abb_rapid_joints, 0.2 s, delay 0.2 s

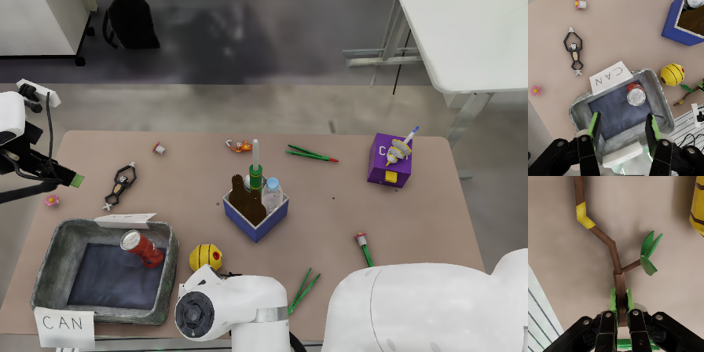R joints 41 9 29 -131 -30 130 5, 236 34 19, 26 -18 -95, 96 -1 27, 11. L joints -4 -37 4 -130 -14 104 34, 399 350 349, 19 -29 -94, -51 -85 15, 55. Camera 28 -5 952, 51 -2 -86, -2 -100 0
T_ROB_R: MoveAbsJ [40.6,8.8,28.8,-131.2,-29.8,130.2,4.8], vmax, fine, tool0;
T_ROB_R: g_MoveTo 11.2;
T_ROB_L: MoveAbsJ [-3.8,-37.5,4.2,-129.6,-13.9,103.7,33.6], vmax, fine, tool0;
T_ROB_L: g_MoveTo 55.4;

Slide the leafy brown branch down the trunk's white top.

T_ROB_R: MoveAbsJ [40.4,3.1,29.5,-130.6,-25.5,126.6,0.6], vmax, fine, tool0;
T_ROB_R: g_MoveTo 0.0;
T_ROB_L: g_MoveTo 54.6;
